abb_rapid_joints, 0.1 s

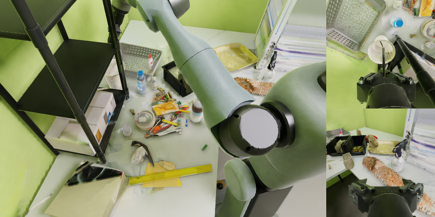R joints -117 71 69 135 26 -29 -31, 300 -321 128, 78 24 -57, 27 -96 -4, 103. L joints 126 74 -48 -35 -42 4 80, 659 447 272, -2 43 -90, -100 -3 1, 6. Camera -179 441 875, 58 -17 -80, -28 -96 0
T_ROB_R: MoveAbsJ [-117.2,71.1,68.9,135.0,26.5,-28.5,-30.7], vmax, fine, tool0;
T_ROB_R: g_MoveTo 103.2;
T_ROB_L: MoveAbsJ [126.4,74.1,-47.8,-35.0,-41.9,4.2,80.2], vmax, fine, tool0;
T_ROB_L: g_MoveTo 6.1;

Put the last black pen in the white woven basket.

T_ROB_L: MoveAbsJ [129.9,73.8,-47.2,-34.3,-41.5,6.0,77.2], vmax, fine, tool0;
T_ROB_L: g_MoveTo 0.0;
